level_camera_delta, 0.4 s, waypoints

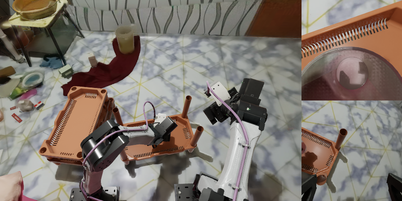R 244 607 396, -14 73 67, 81 -31 51, 90. L 23 892 411, 5 84 54, 99 3 -15, 73. Camera 1061, -2 83 56, 100 2 0

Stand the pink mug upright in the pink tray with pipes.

R494495502508488497500 L503529502501500498488
